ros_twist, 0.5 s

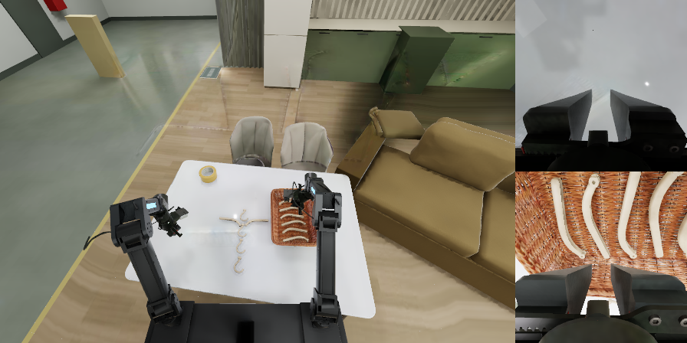R 514 -220 96, 16 41 -90, -99 11 -12, 20. L 335 374 119, -2 0 -100, 62 78 -1, 21. Camera -90 -53 1052, 66 2 -75, 1 -100 -1

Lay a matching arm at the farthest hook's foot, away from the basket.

right_twist: {linear: {x: 0.020, y: -0.043, z: -0.048}, angular: {x: 0.09, y: -0.05, z: -0.03}}
right_gripper: {position: 0.020}
left_twist: {linear: {x: 0.000, y: 0.000, z: 0.000}, angular: {x: 0.00, y: 0.00, z: 0.00}}
left_gripper: {position: 0.022}
